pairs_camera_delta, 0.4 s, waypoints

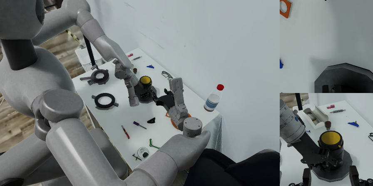R 94 2 782, -32 -51 80, 94 -26 21, 50. L 36 15 1010, 50 52 69, -86 34 37, 7. Camera 878, 0 -63 -78

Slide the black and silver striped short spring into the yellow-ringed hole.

R: position x=+0 y=+0 z=+0 grip=-1 | L: position x=-3 y=-13 z=+11 rotation rx=-0.1 ry=+0.2 rz=+0.3 grip=-7
